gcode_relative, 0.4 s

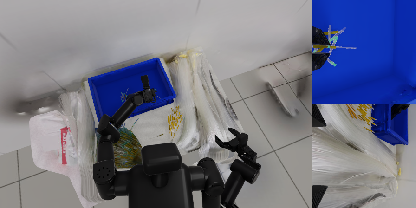R 274 -428 148, 76 35 -55, 40 -92 -2, 103. L 638 18 52, 52 -9 -85, 12 -98 18, 14. Camera 16 19 1297, 38 -3 -92, -5 -100 1

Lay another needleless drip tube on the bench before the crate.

T2 G91 G1 X-6.6 Y0.6 Z-3.8 A-0.9 B1.5 C-0.3 S13.2
